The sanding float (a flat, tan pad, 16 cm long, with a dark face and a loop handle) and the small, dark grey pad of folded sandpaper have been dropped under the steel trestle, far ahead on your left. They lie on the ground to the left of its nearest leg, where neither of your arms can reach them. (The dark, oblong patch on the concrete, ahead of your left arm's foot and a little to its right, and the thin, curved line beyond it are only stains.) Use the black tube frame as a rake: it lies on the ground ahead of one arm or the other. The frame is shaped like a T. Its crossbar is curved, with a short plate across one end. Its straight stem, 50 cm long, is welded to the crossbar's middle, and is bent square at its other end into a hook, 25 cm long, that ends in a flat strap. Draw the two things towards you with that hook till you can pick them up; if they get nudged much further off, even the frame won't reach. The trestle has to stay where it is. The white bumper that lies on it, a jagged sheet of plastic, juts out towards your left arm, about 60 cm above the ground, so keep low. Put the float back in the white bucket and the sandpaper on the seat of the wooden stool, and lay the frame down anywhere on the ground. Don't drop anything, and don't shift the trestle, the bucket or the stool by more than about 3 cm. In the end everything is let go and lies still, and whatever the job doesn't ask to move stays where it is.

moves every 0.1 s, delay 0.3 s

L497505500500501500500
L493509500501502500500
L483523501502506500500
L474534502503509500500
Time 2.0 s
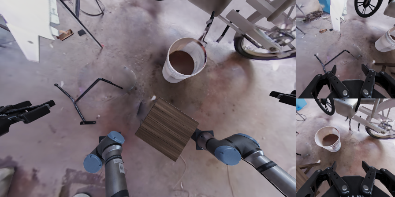C587 R642587259500589546600500502088 L400585253500588547600500500088

L462551503505514500500
L452564503506517500500
L444575503507519499500
L439581503508521499500
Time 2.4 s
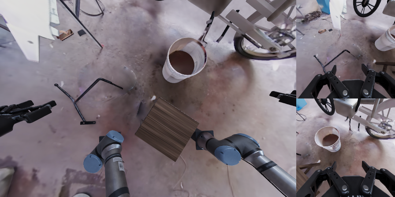C587 R642587259500589546600500502088 L395591253502587549600500495088

L437584503508522499500
L436586503508522499500
L436587502508522500500
L436587502508522500500
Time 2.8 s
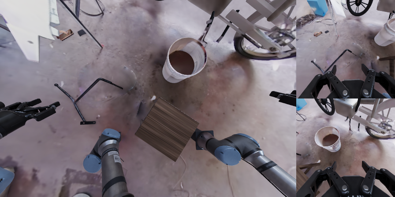C587 R642587259500589546600500502088 L382609254511585552598500478088

L436588502508523500500
L436588502508523499500
L436588502508523499500
L436588502509523499500
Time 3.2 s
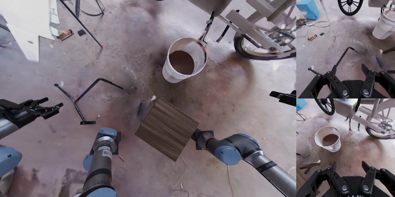C587 R642587259500589546600500502088 L366630255522581554592502460088

L435587502509522499500
L435588503509522500500
L435588503508522500500
L435589503508523500500
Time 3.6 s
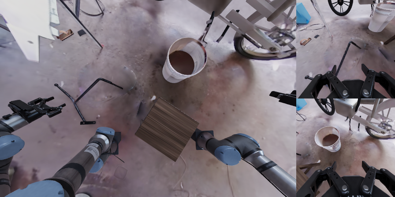C587 R642587259500589546600500502088 L351651256533577554582504444088

L437589503508522500500
L438589503508522499500
L448589504507520499500
L456588506506518499500
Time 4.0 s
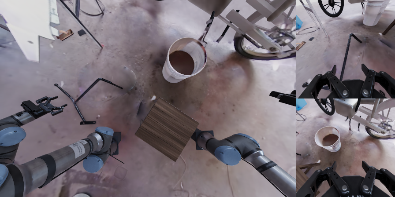C587 R642587259500589546600500502088 L335671257543574552571508430088

L473582508504513500500
L486577510503509500500
L497565511502505500500
L504555511
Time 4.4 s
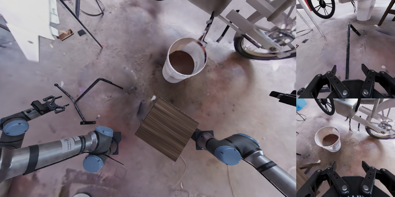C587 R642587259500589546600500502088 L323692258552570548559512420088

L506541509
L506530507
L504519505
L503512503
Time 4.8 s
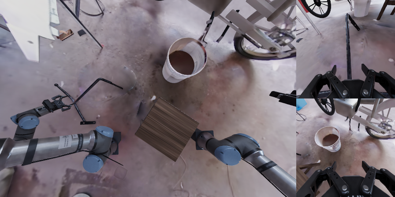C587 R642587259500589546600500502088 L322707261554570547555513418088

L502507502
L501504501
L501502500
hold
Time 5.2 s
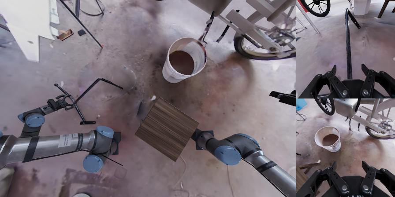C587 R642587259500589546600500502088 L323712262554570547555513417088

hold
hold
hold
L501502501500500500474
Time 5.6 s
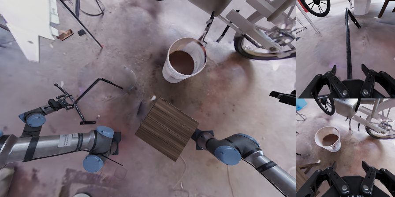C587 R642587259500589546600500502088 L323712262554570547555513417088

L502505501500500500474
L503509502500500500474
L504512503
L505513504500500500486
L505514504
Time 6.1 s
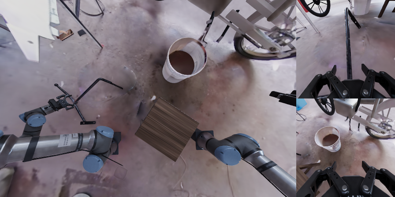C587 R642587259500589546600500502088 L323713262554570547555513418076

L505514504
L505514504
L505515504
L505515503
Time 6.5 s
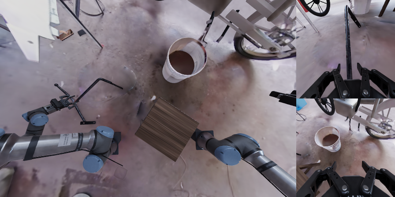C587 R642587259500589546600500502088 L325716263554570547555513418062

L505515503
L504515503
L504515503
L504515503
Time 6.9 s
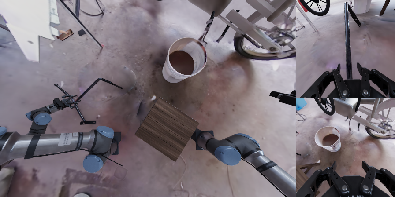C587 R642587259500589546600500502088 L326720264554570547555513418062

L504515503
L504515504
L503514503
L503513503
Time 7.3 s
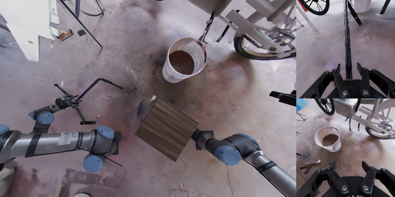C587 R642587259500589546600500502088 L327723264554570547555513418062

L502509502500500500460
L501506502500500500460
L500503501500500500460
hold
